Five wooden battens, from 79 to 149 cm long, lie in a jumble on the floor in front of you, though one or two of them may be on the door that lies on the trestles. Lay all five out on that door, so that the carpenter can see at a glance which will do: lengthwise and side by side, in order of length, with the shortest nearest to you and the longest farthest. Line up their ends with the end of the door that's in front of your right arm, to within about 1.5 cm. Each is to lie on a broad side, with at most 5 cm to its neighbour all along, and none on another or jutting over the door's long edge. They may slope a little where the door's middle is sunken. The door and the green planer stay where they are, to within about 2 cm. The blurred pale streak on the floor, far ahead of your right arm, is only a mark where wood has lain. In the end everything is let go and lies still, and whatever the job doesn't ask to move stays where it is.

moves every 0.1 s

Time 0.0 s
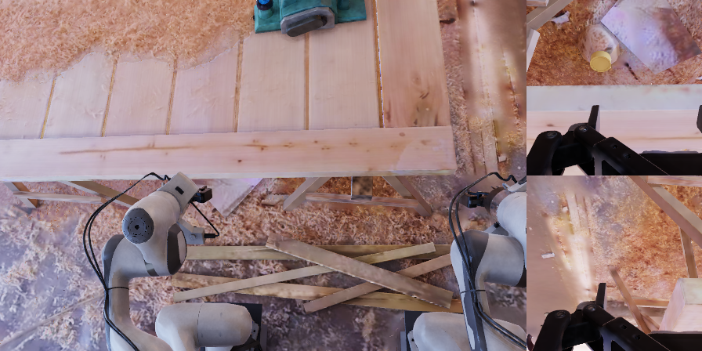C569 R603787330504588547400502505087e577743183 L410783341502586550400499505088e415745190

R501509502499498500500 L503507498499503500500
R503517504499496499500 L507515496497506499500
R505534507497492498500 L513528492495511499500
R507547511497489497500 L519538489493516498500
R509563514496485496500 L527551486490522497500
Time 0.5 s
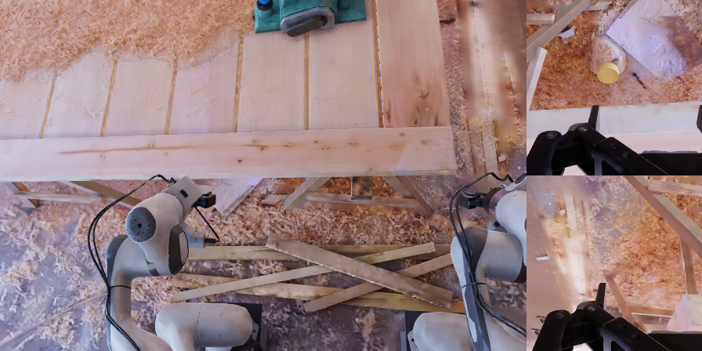C569 R604796332503590544400504499087e579739186 L412792339506589545401499514088e412744190

R510575516495483495500 L532560484489526497500
R508584516494482495500 L537568485487528498500
R507590515493481494500 L539574486486529499500
R504593513493481493500 L539578491486528502500
R502595512493481492500 L538580496487528503500
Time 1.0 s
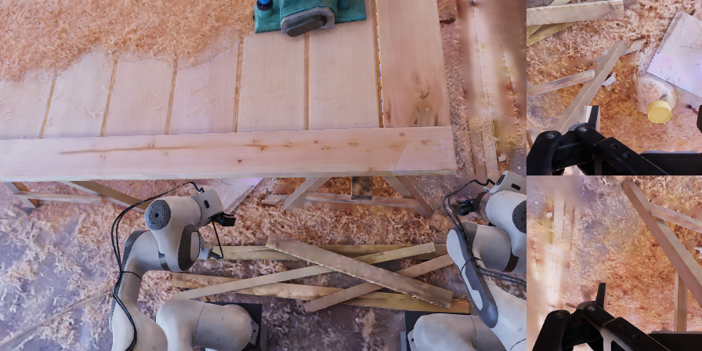C569 R606826337500593538403509477087e586727205 L425818332517595524412504546088e402739198

R498595508493482492500 L536583501488527505500
R495595505492483492500 L534585503488527507500
R492588501493484492500 L530582504490525508500
R490582498493485492500 L527579504491523509500
R490569496494487492500 L522570505494520509500
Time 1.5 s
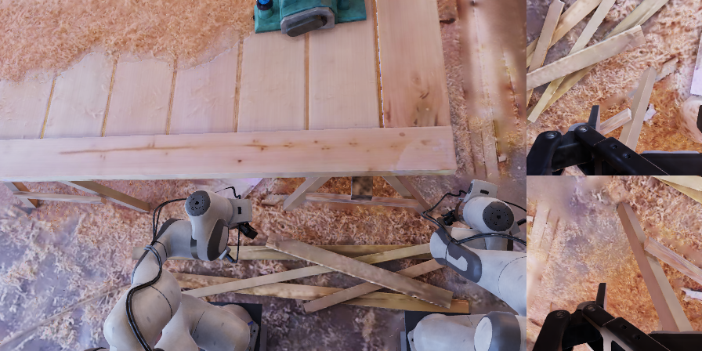C569 R602858337501596529410514458087e590717240 L437848329514599507430505571088e401723227

R490559494495489493500 L519562505495517508500
R491546495496491494500 L514549506497514506500
R492536497497493496500 L512539508498511505500
R492534497497493496500 L512537509499511504500
R490534495497493495500 L514539508499511504500
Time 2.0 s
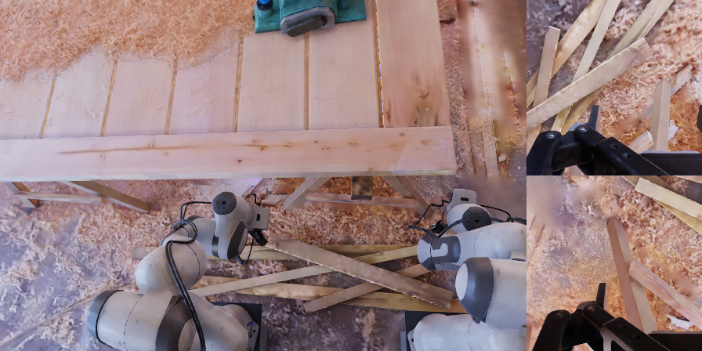C569 R597875334503597524416515448087e586720266 L443865328507600501442503581088e412717253

R481544490496491494500 L518551507500514505500
R475554486496489493500 L521563506500517507500
R470566480494487492500 L524577506500520510500
R467575475493487491500 L525588507500523512500
R463579472492486490500 L526595507501525513500
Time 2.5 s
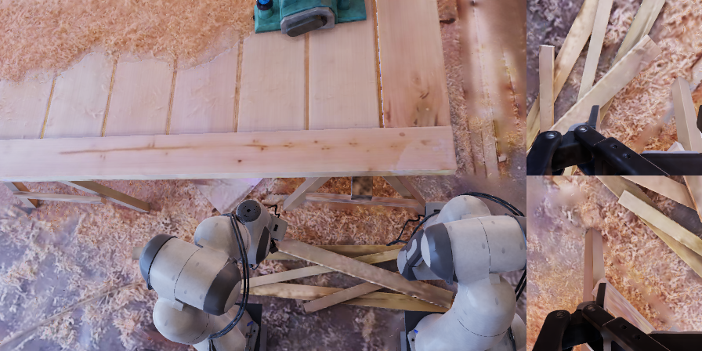C569 R586894326507598517426517435087e574732288 L451887327500600501461499592088e435724277

R460581470491486490500 L527600507501525512500
R458581469491486490500 L525601508501525509500
R458580469492486490500 L524600510501525507500
R460581470492486492500 L523599512501527505500
R462582470492485493500 L524597514501528503500
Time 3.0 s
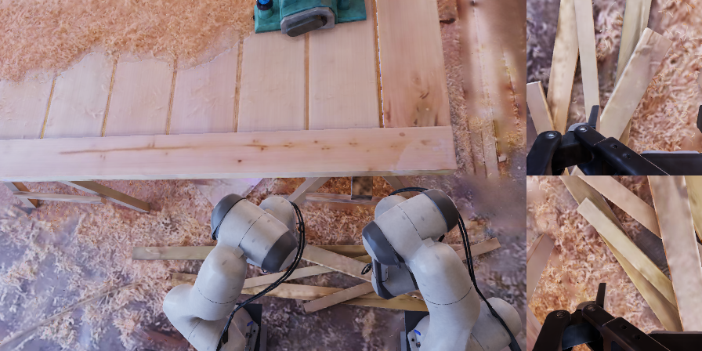C569 R568922312516599505443513419087e547758303 L459920327489599503493496600088e461752302

R467583473491484495500 L522596517500530500500
R471584474489483497500 L521594519498530498500
R478582479490486498500 L516589520498527497500
R482579483490487499500 L512584521498523496500
R489570490493490499500 L508573519499517496500
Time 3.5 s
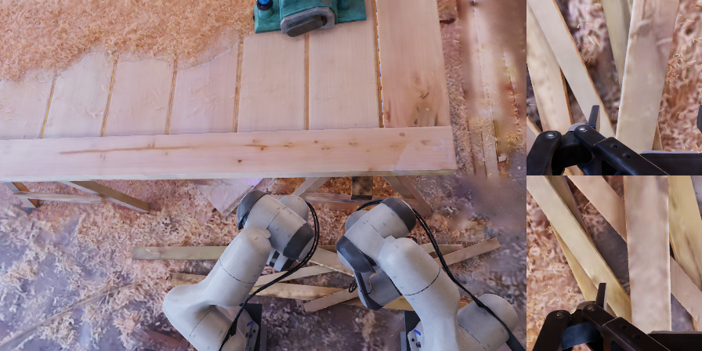C569 R557951303518598496460504409087e532785305 L465951330491600502525500597088e469782313

R493562494494492499500 L507565516500512497500
R496549497496494499500 L507551513501508497500
R497539499497496499500 L508540510501506497500
R498524500498497500500 L507525508501504498500
R498513500 L506513508501503498500
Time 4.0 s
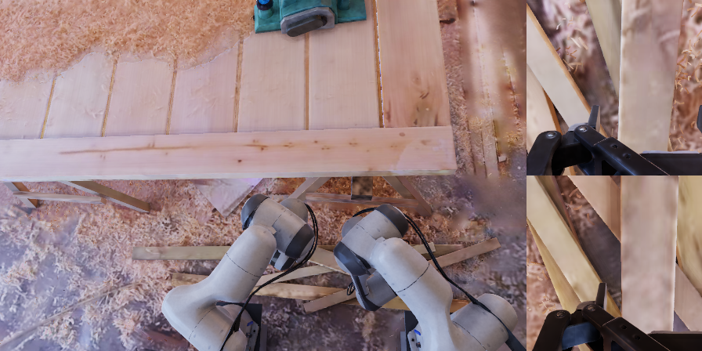C569 R555967302519598494464501407087e531801305 L465967332492600502533501594088e468799316

R499505499 L505505507501502498500
L505501506
L504500505
R500498498 L503500504
R500498498 L502500503
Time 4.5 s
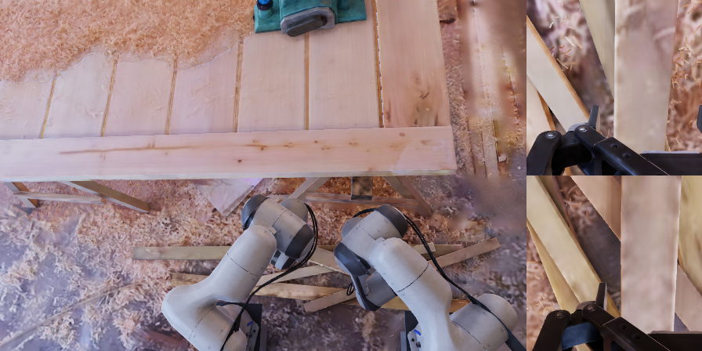C569 R555968302519598494466501406087e531802305 L466968333493600502534500594088e468800317

R500498499 L501500502
R500498500
R500498501
R500498501 L502500499
R500497501 L502500499
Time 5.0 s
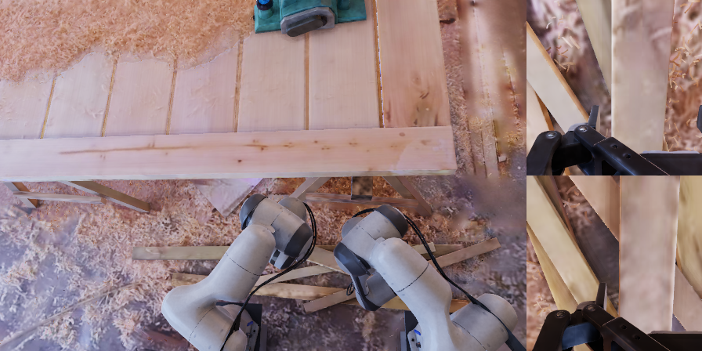C569 R555968301519598493466500406087e531802305 L467968334494600503534500594088e467800317

R500497501
R501498501
R501498500
R502499499
R502499499
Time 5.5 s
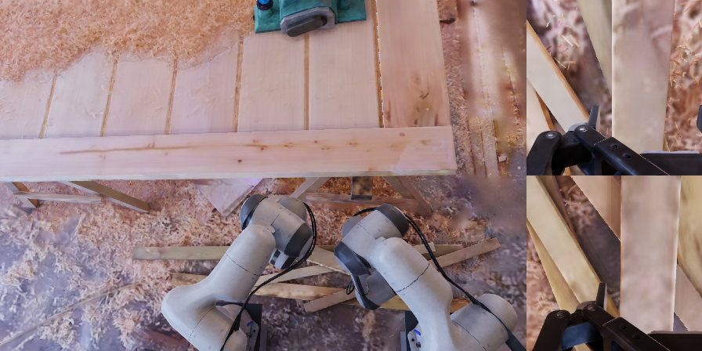C569 R555968302519598493466500406087e531802305 L467968334494600502534500594088e467800317

R501499499
R501499498
hold
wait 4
R498506498 L499507499
R498513495501501500500 L500514499500501500500
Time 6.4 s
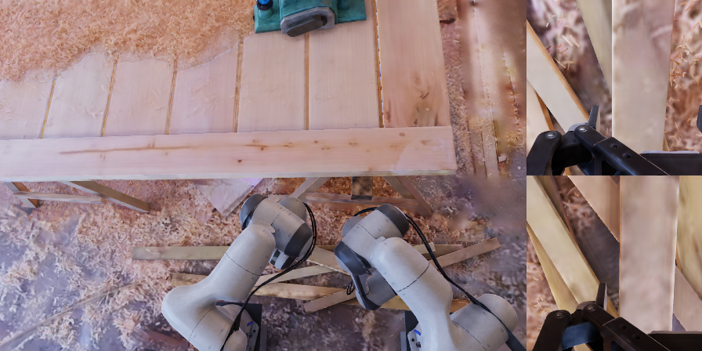C569 R555968301519598493466500406087e531802306 L467969334494600502534500594088e467801317

R498524494 L500526499
R498535493501502500500 L500535499
R498544496 L500541499
R498548498 L501543500
R498546500 L501540500
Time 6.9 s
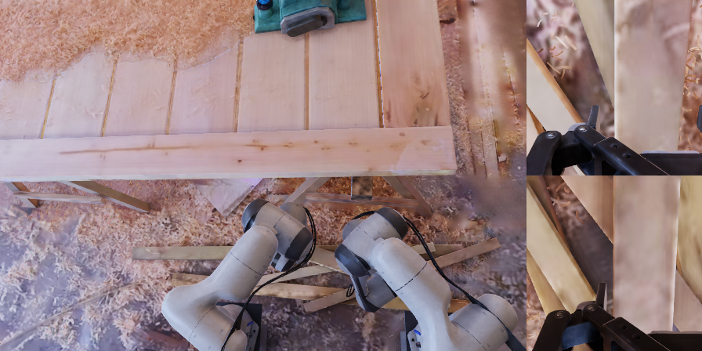C569 R555975300519598492466499406087e532809305 L466979333494600503535500594088e466811316

R498543500 L502535501
R498536500 L502527502
R498530500 L502521502
R499523499 L502513501
R499517499 L502508501
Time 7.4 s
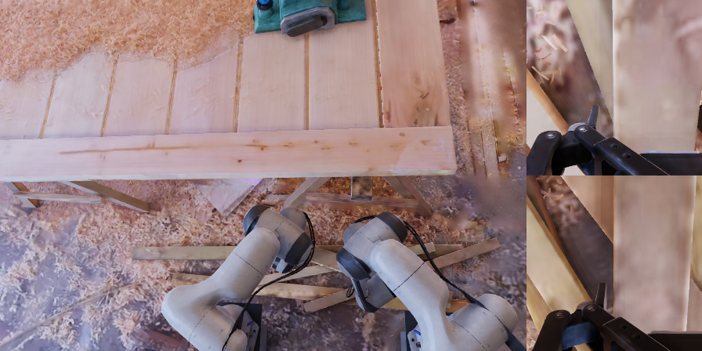C569 R555983300518598493466499406087e532817304 L466988333494600504535498593088e465820315

R499514499 L501504500
R499512499 L501502500
R500511498501502499460 L500502499499500501460
R500511498501502499460 L500502498499500501460
R501510498501502499460 L499502498499500501460
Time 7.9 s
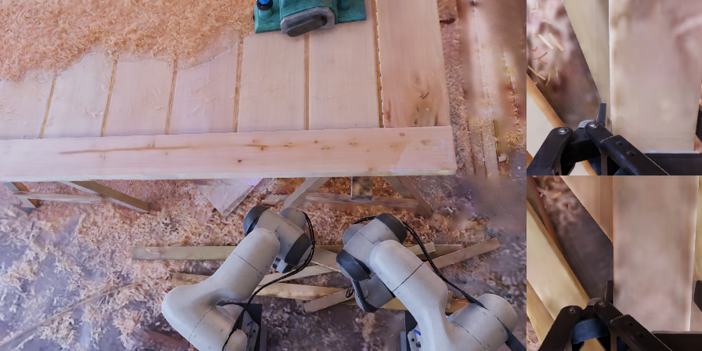C569 R554984300518598493465500406071e532818303 L467988334495600504536498593072e465820315

R501507498501501499460 L499501498499500501460
R501506496500501499460 L499501498499500501460
R501506496500501499460 L499501498499500501460
R501506496500501499460 L499501498499500501460
R501506496 L499501498
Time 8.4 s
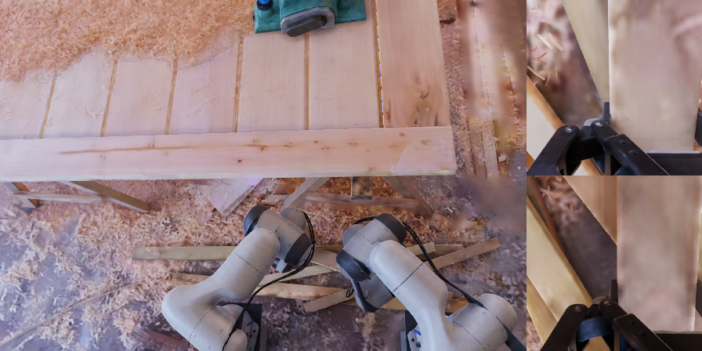C569 R555985301519598493465500406068e532818303 L467988334495600504536498593069e465820315

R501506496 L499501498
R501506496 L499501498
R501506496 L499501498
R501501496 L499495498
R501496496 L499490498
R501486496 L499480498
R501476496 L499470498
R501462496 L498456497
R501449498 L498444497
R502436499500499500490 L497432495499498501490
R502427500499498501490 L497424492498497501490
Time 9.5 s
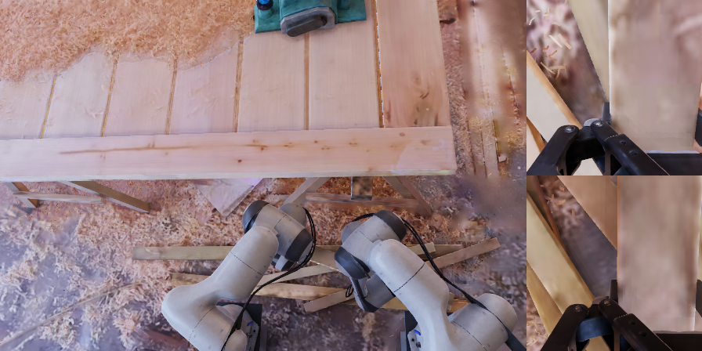C569 R554976300519598492464499407066e531809304 L467979333494600502536500593067e466810316

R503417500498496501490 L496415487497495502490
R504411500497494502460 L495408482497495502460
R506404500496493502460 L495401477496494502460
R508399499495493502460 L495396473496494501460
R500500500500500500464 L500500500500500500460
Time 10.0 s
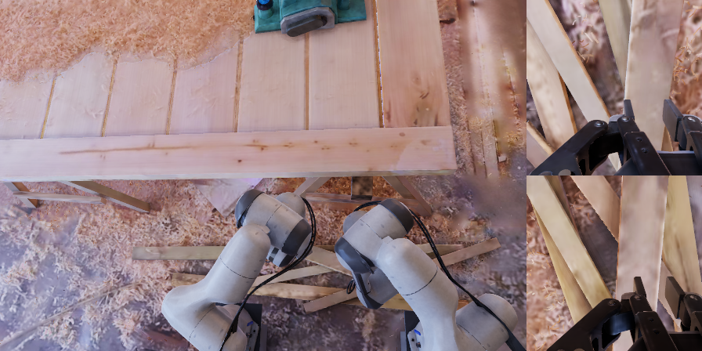C569 R554950301518598491469497405021e532786305 L466953330491600497530505595028e467786316

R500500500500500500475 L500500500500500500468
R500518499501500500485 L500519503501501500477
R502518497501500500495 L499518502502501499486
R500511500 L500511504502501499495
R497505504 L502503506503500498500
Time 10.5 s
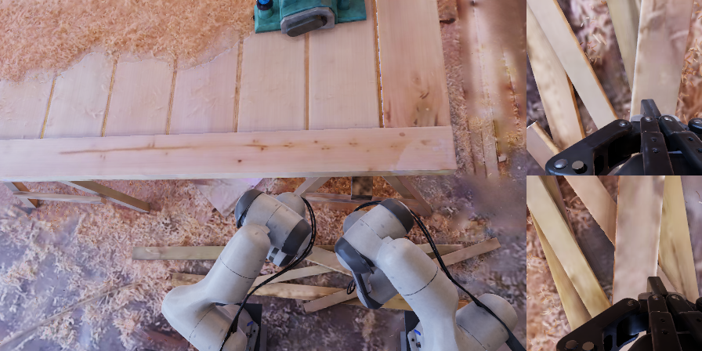C569 R555953299519598490469496405000e532786305 L465956328490599495530508595001e467786316

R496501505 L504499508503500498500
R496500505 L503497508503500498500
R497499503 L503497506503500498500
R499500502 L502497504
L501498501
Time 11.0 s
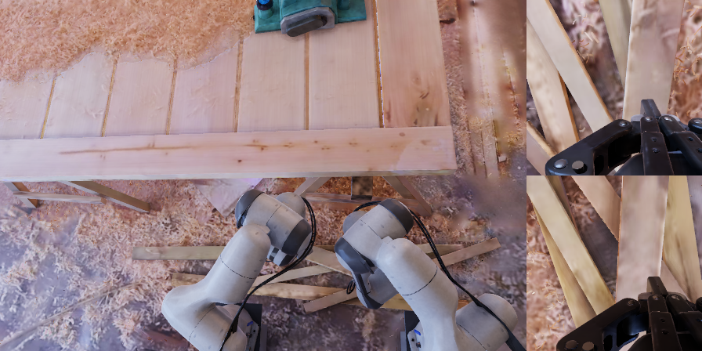C569 R554953301518598492469498405000e532786305 L467956331491600497530505595001e467786316

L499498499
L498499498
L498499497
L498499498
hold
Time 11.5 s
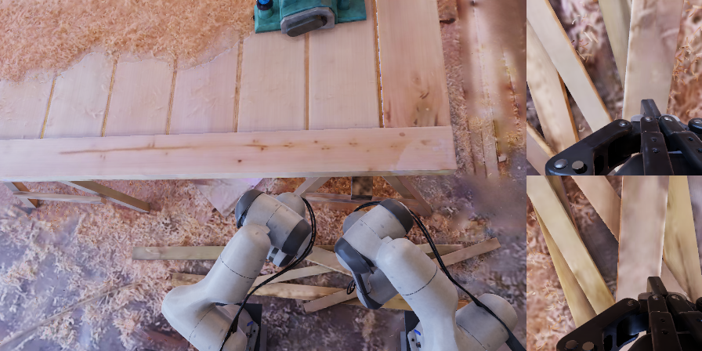C569 R554953301518598492469498405000e531786305 L467955330492600498530504595001e467786316

hold
hold
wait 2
R500506499500502499540 L502505502501503499540
R500512498501503499540 L503512504503506499540
R500523498501505499540 L503523506503507499540
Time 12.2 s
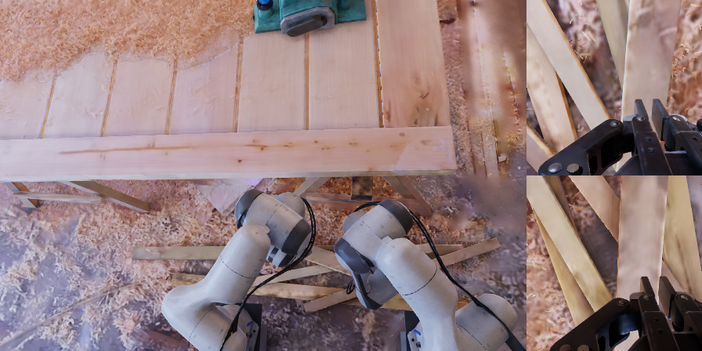C569 R554954300518598492467498406018e531788305 L467956331493600499531503595017e467788317

R500532498502505499540 L503533508504508499540
R499538499502504499540 L504541510503507499540
R499542499501502499540 L504545510503506500540
R499540500501501499540 L504544510502505500540
R499536501501501500537 L504541509502504500540
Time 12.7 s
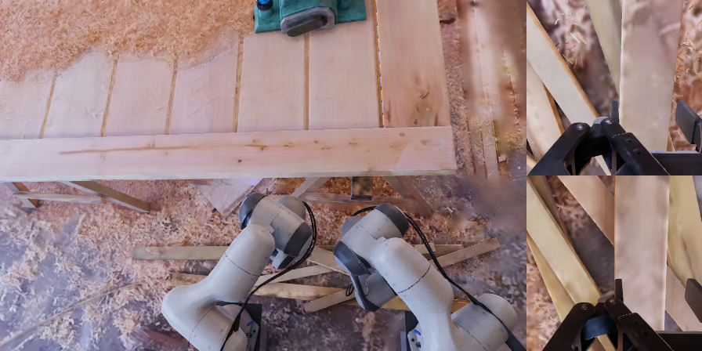C569 R554965299519598491463499407065e531799305 L467967332494600501535501594060e467798317

R499529502501500500527 L504534508502504500532
R499523502501500500518 L504528507502503500524
R499515503501500500508 L503520506501503501515
R499509502 L503514506501503501506
R499505502 L503509505501503501500
